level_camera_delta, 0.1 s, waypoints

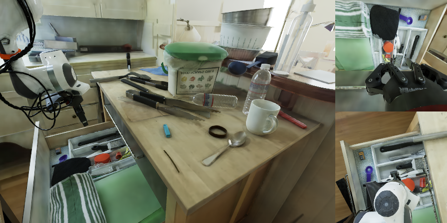R -393 450 696, 12 98 14, -56 -4 82, 52. Camera 312, 2 48 88, 100 -4 0

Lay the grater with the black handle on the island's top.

R510580540503505500486
